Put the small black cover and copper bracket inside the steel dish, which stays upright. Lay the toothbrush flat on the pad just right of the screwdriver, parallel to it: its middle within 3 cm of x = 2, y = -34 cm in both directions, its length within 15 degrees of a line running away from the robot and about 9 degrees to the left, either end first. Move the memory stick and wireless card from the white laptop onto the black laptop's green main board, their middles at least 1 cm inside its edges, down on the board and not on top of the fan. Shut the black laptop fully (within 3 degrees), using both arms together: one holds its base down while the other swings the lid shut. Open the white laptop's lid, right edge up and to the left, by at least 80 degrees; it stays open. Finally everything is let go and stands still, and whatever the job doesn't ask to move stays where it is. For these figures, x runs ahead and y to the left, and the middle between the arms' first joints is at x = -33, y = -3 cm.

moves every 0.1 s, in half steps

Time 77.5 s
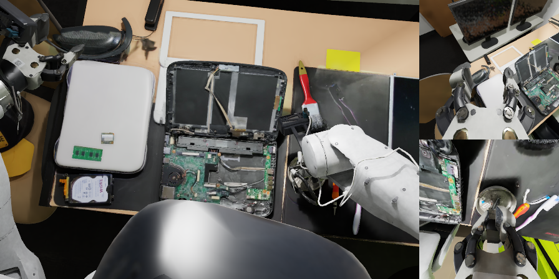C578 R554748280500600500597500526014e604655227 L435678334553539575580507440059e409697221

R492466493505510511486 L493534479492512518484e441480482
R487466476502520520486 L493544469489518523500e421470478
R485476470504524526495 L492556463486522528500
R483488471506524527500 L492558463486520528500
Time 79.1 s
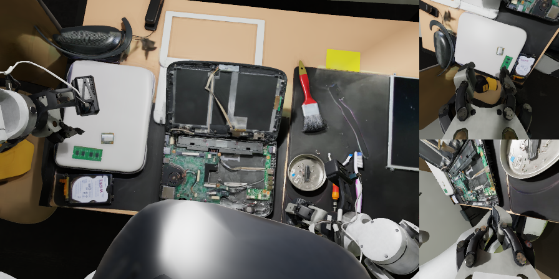C578 R540740259442573535566568468000e617651184 L430717304530593521519516403049e366661226

R486500466501520522500 L492550465488522527500
R489502470500516518500 L492548465485520526500e482440557
R494502483500510510500 L492546465485522526500e487442562
R497504488 L486548464488522529500
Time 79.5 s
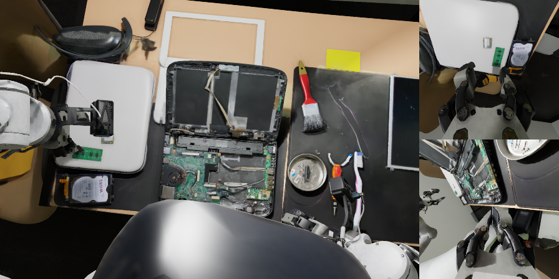C578 R538740254438567542555575463000e617649180 L428727297514599508502508400049e364653235

L494528481494514518500
L502522483492512512500e506496529
L496526482491512514500e509498531
L494528481493512516500
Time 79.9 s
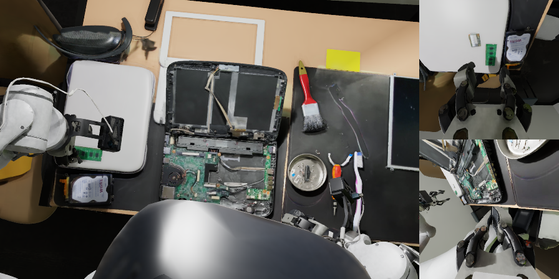C578 R538740254438566542555575463000e617649180 L427732293504600502493503400049e366653240

L500516492498506509500
L503514495e502490516
L500516500498502502500e500484518
L494516499
